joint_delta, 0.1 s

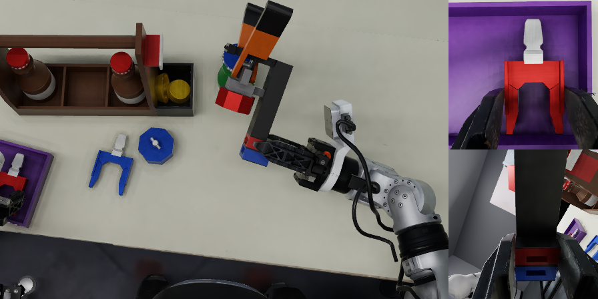R joints -41 -42 30 20 100 44 50, 297 -21 176, 18 95 25, 44 15 -89, 30. L joints 2 63 18 -2 -26 59 -41, 223 352 23, 46 -7 -89, -16 -99 0, 47. Camera 80 3 967, 25 3 -97, 11 -99 0

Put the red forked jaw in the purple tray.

R472523481565475580527470 L499498494507500490497515
